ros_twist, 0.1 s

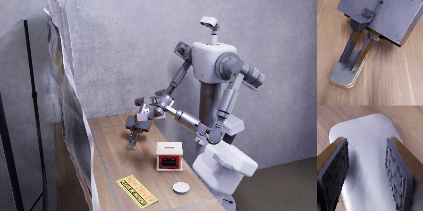R 555 -13 39, 49 57 -66, 76 -65 0, 26. L 509 98 226, -1 -86 -50, -100 2 0, 82. Camera 994 1674 924, -32 -88 -34, -94 35 0

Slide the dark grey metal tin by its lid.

right_twist: {linear: {x: -0.008, y: -0.011, z: 0.002}, angular: {x: 0.00, y: 0.00, z: 0.00}}
right_gripper: {position: 0.025}
left_twist: {linear: {x: 0.000, y: 0.000, z: 0.000}, angular: {x: 0.00, y: 0.00, z: 0.00}}
left_gripper: {position: 0.081}
